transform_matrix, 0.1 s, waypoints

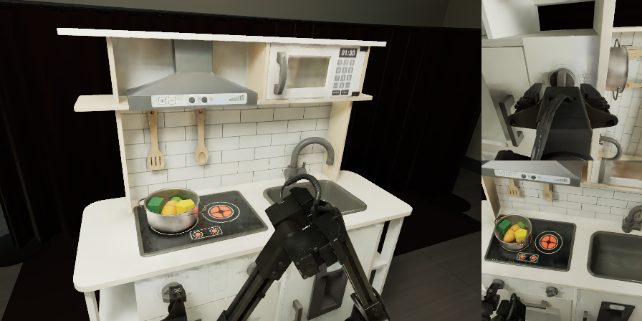R 201 269 -59, 98 -5 -20, 20 -6 98, 50. Camera -206 335 403, 84 -38 -39, -39 -92 4
matrix: 0.060 0.202 0.978 0.201 0.997 -0.055 -0.049 0.269 0.044 0.978 -0.204 -0.059; gripper: 0.050

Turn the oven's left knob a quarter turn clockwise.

matrix: 0.029 0.200 0.979 0.190 0.999 -0.029 -0.023 0.271 0.024 0.979 -0.201 -0.057; gripper: 0.051
